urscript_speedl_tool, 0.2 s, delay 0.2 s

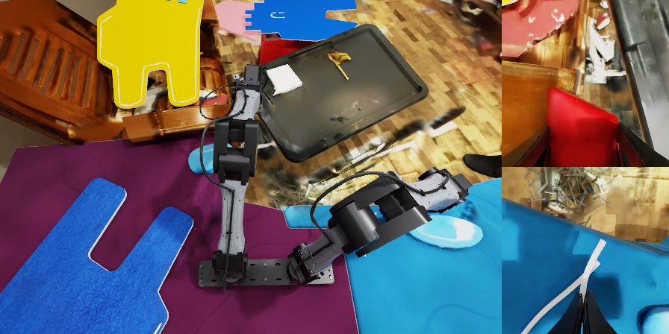R 379 762 269, -11 97 22, 94 3 33, 3. L -40 768 670, -17 83 53, 96 3 26, 47. Camera 838, -2 88 48, 100 2 0

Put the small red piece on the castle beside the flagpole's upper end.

speedl(in_tool([0.103, -0.057, 0.024, 0.04, -0.01, -0.14]), a=5) # right
rq_move(255) # right
speedl(in_tool([0.009, -0.147, -0.012, 0.10, -0.01, -0.14]), a=5) # left
rq_move(247) # left
